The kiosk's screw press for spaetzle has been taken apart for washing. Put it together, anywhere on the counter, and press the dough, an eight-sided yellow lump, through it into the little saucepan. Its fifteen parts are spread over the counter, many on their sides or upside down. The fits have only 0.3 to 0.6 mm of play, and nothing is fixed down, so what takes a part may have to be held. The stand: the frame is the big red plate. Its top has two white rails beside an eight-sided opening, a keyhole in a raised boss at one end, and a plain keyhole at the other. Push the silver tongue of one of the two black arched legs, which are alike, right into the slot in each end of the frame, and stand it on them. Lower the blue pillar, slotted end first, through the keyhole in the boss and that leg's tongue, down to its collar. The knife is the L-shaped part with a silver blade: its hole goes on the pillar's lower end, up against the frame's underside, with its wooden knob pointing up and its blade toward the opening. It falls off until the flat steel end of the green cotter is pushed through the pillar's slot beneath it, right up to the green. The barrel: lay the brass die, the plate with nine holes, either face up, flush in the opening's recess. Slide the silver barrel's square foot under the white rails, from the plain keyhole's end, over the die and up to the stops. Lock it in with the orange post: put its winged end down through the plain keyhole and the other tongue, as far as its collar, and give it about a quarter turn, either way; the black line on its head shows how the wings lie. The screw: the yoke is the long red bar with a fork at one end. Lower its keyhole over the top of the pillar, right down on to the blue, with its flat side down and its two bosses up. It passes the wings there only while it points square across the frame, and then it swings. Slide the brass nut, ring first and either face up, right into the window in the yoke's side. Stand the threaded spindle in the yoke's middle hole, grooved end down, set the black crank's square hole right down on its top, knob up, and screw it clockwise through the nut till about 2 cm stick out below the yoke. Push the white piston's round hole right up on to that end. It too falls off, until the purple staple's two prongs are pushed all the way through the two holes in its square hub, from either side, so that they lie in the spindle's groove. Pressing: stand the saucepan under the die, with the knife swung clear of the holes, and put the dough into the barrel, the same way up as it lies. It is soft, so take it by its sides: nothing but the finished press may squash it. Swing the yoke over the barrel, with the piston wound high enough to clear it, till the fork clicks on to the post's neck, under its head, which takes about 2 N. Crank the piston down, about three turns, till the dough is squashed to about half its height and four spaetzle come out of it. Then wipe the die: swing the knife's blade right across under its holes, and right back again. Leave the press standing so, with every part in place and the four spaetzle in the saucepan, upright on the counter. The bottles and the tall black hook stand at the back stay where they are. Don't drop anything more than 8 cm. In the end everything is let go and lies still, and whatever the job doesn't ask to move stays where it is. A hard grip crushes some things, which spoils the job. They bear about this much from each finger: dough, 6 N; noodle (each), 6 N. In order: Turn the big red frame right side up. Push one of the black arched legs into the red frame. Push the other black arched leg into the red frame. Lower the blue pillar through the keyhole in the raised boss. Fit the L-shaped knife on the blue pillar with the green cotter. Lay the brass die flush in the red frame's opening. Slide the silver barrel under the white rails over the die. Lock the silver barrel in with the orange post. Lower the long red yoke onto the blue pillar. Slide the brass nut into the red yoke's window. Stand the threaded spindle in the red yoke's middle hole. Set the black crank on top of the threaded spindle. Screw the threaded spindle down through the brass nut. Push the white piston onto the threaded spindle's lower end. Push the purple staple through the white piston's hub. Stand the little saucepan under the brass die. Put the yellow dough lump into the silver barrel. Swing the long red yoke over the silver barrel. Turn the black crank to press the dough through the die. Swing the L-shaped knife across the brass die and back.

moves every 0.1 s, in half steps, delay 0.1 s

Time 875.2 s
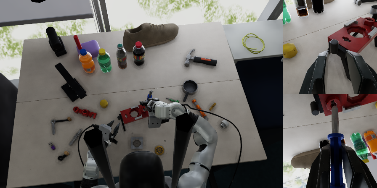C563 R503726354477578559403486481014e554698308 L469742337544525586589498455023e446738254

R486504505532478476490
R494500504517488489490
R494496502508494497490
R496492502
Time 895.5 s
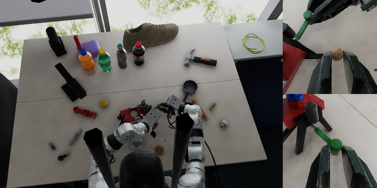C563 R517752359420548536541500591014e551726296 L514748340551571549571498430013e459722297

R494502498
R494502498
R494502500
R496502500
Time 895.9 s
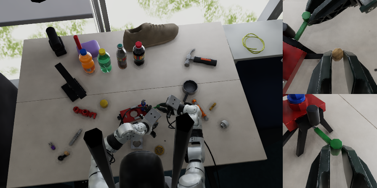C563 R517752359420548536541500591014e551726296 L514747340550571550571498430013e459722297

R496502500
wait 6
R498498500
R496498500498498498490
R494498498
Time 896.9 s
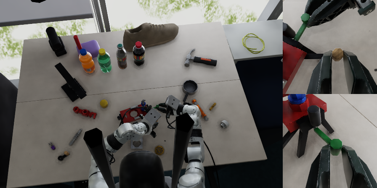C563 R516752359420548535540500592014e550726296 L514747340550571549571498430013e459722297

R492500495
R492502495500502500490
R492502493
R496500496
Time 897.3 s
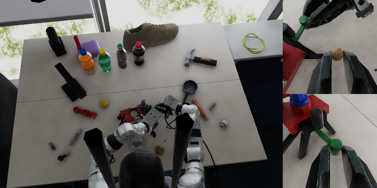C563 R514752359420549535540500592014e550727296 L514747340551571549571498430013e459722297

hold
R498500498500498500490
hold
hold
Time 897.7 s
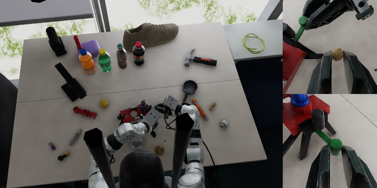C563 R514752358421549535540500592014e550727296 L514747340551571549571498430013e459722297

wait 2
R500500500500502502490
hold
R500500500500502500490
hold
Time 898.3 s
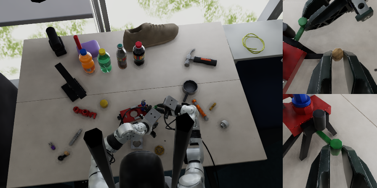C563 R514752358420549535540500592014e550727296 L514748340551571549571498430013e459722297

R502500500500500500490
hold
hold
hold
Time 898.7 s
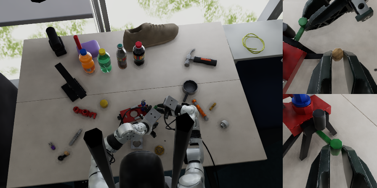C563 R514752358420549535540500592014e550727295 L514748339551571549571498430013e459722297

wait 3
R496500500500500502490
R490500497498502502490
R484500495
R480500493
R480500493
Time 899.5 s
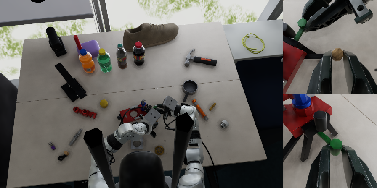C563 R513752358420549536542501591014e549728295 L514748340550571550571499430013e459722297

R480500493
R484502495
R488502495
R494502498
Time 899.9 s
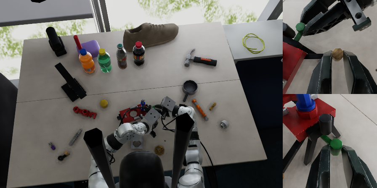C563 R511752357420549536542502591014e549729294 L514748340550571550572499430013e458722297

R494500498
R494500498
R494502498
R496502498
hold
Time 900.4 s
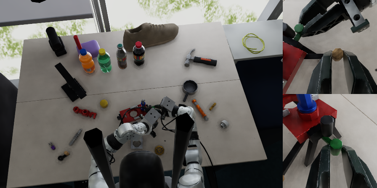C563 R511752357420549536542501591014e548729294 L514748340550571550571499430013e458722297

hold
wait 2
R500502500500500500514
R500500500500500500512
R500500500500500500509
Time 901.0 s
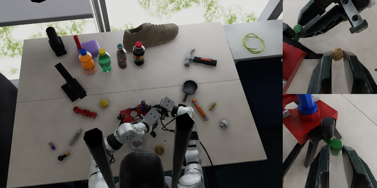C563 R510752357420549536541500591024e548729294 L514748340550571549571498430013e458722297

hold
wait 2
R512494495
R523486490
R531478488
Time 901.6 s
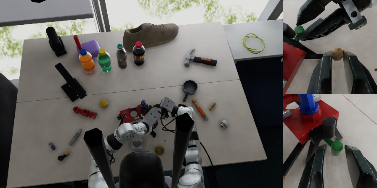C563 R511752356420549535540501591024e549729294 L514748340550571549571498430013e458722297

R533472490
R525474492
R521478493
R512486497
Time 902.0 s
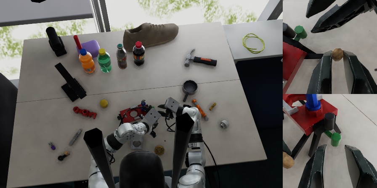C563 R516748354421550535540500591024e552729292 L514748340550571549571498430013e458722297

R508492501
R504496500
R504496502
R504496502
R504496502
R504496500
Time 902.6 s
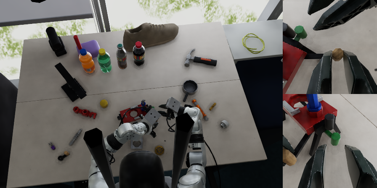C563 R516747354420549535541500591024e552729292 L514748340550571549571498430013e458722297

hold
hold
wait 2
L504500502498492500490
L508500507494484502490
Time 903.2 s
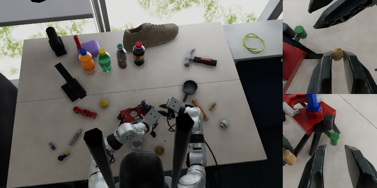C563 R517747354420549536541501591024e553729292 L514748340549571550572499431013e460723297

L510500507494482500490
L503502508496484500490
L502500506500490500490
hold
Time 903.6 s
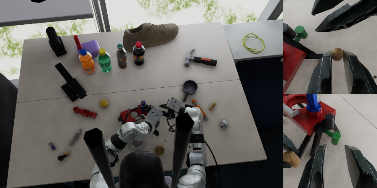C563 R517747354420549536541501591024e553729292 L515747341544572553578498438013e463723297

hold
hold
hold
hold
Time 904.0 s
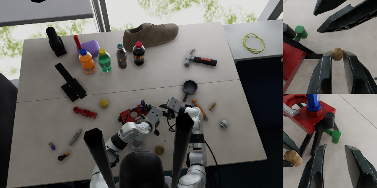C563 R517747354420549536541501591024e553729292 L515747341544572554579498438014e464724297

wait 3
L500500500500500500514
L500500500500500500512
L500500500498500500509
hold
hold
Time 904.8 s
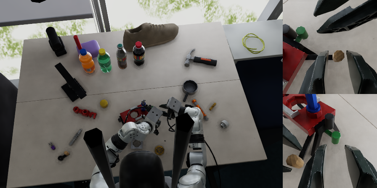C563 R517747354420549536541501591024e553729292 L515747341544572554579497439024e464724297

hold
R512492497509504493500
R525482492515506487500
R533474466520504479516 L494490494
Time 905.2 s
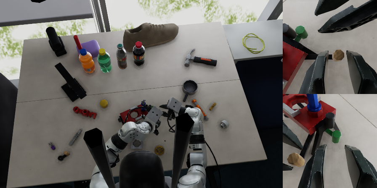C563 R518746353421549537542497591024e554730289 L515747341544572553579497439024e464724297

R534470446520502473516 L487480487
R526476420514494471521 L483468481
R517482405508490473514 L484468477
R509502382494484471520e559486434 L477472480502500500500e476494504
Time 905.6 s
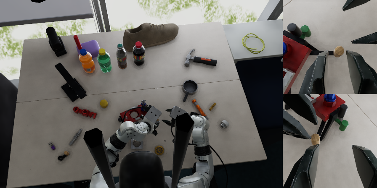C563 R523743340429558539538484591050e561731280 L513743339544572554579498439024e463723297

R506514366484480471514e565474431 L473474484504498500500e464490505
R494530369474478476508 L454480497508494501500
R485538381471480482500 L450482504512494497500
R486546413473486484500 L414482520520488499500
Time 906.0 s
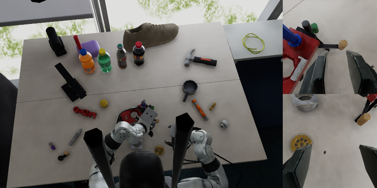C563 R524747318435573523524491597064e570728270 L506739338542569558581501441024e456723296

R487550433477490486500e517484483 L394480526526484500500
R489546463483496491500e513488493 L372472523522478496500e397488454
R490540475486498493500 L367464514515476489500e394478444
R493524489492500497500 L377462503507478484500
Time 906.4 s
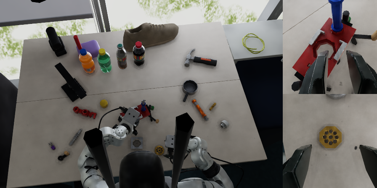C563 R521754309439579511518500598064e572726268 L484736342534562571587508452024e442722289

R500514498 L400466493501486480500
R504506502 L412472496501488486500
R506506504 L422478498503490490500
R506506504 L442484502504490494500
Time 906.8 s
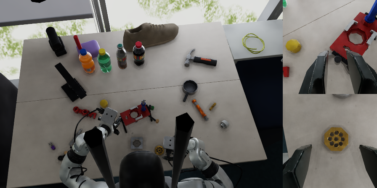C563 R521755308439579509517501599064e572726268 L469732340535560572590498457024e430718280

R506504504 L452490504506490498500
R504504502 L472492504504494498500
R502502500 L480496505
R502502500 L486498503
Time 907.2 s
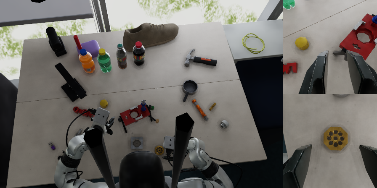C563 R521755308440579510518501598064e572726268 L465730340535557574591497459024e428717277

R502502500 L486502503
L486502503500494502500
L486504503500494504500
L490504501
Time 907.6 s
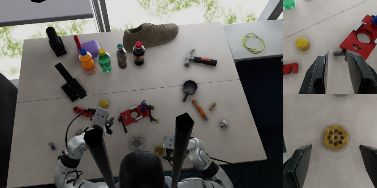C563 R521756308440579510518501598064e572726268 L464730340534558574591498460024e428717276

L494502500
L496502500
hold
hold
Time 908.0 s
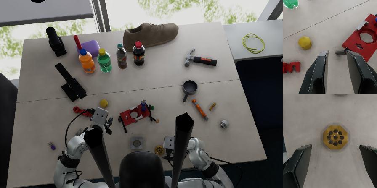C563 R521756308440579510518501598064e572727268 L463730340533558575592499461024e428717276

hold
R496510502
R492518503502502500500
R488526503
R488526503
R490522503
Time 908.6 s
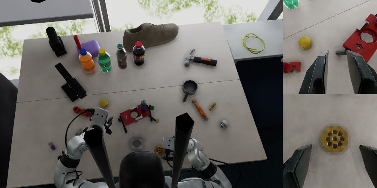C563 R520759309440579511520501598064e571728267 L463730340533558575592499461024e428717276

R490518501
R488514501
R488512501
R490508503
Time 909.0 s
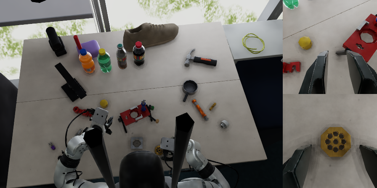C563 R518762309441580511520501598064e569729267 L463730340533558575592499461024e428717276

R490506503
R490506503
R492504501502500500460
R496502502502500500460
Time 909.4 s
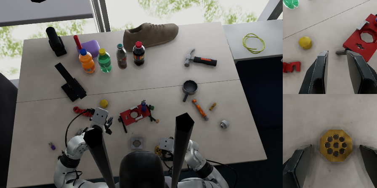C563 R517763309440579512519500598052e569730268 L463730340533558575592499461024e428717276

R498502500500500500460
R500502500500500500460
R500502500500500500460
R500502500500500500460
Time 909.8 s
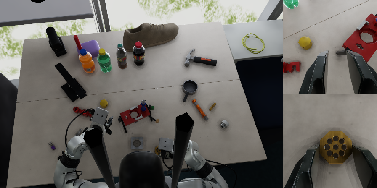C563 R517763309440579512519500598042e569730268 L463730340533558575592499461024e428717276

hold
hold
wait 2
R500488500
R500476500
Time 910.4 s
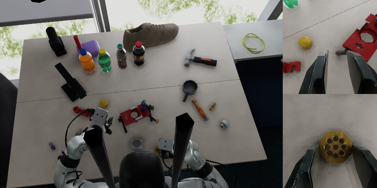C563 R517763309440579512519500598042e568730268 L463730340533558575592499461024e428717276

R491462511503510508490
R480450523511514519490
R463438541514526533490
R452432555513534543490
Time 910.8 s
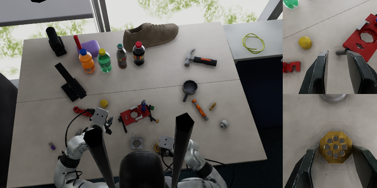C563 R514757313436574521529498596042e565733269 L463730340533558575592499461024e428717276

R441426570508544553490
R440424580504552558490
R436426583490556555490
R438434586479560547490
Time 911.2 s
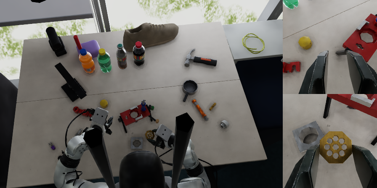C563 R503744327425549545557511582042e550738273 L463730340533558575592499461024e428717276

R440456584474558520490
R464480548476538498490
R489498517485516489490e420480526
R500498498493502489490e453488509
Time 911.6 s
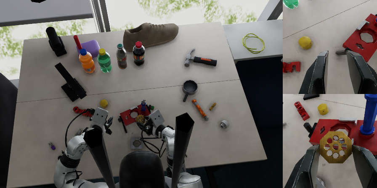C563 R496739338434549557574527562042e532738282 L463730340533558575592499461024e428717276

R498488500501500492490
R496490500504498496490
R486486497506494500490
R482484497506492500490
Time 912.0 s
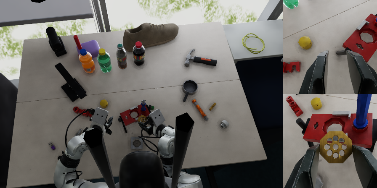C563 R498740338438553558577525559042e528737283 L463730340533558575592499461024e428717276

R486488497506494500490
R488490497504494500490
R492492497
R496496500
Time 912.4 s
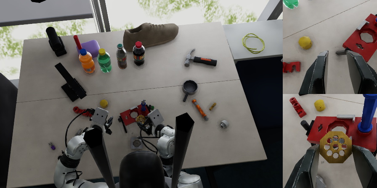C563 R496738338436552557575524562042e527737283 L463730340533558575592499461024e428717276

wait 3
Re500500500
Re502500500
R500502502502498498490e504500500
R500504504502496496490e508502503
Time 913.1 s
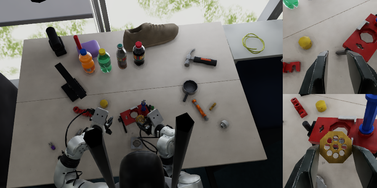C563 R496738338437552558575523561042e528737283 L463730340533558575592499461024e428717276

R496504504504494494490e510500503
R498506506505494492490e514500503
R496506506505492492490e516500503
R494506506507490492490e516500505
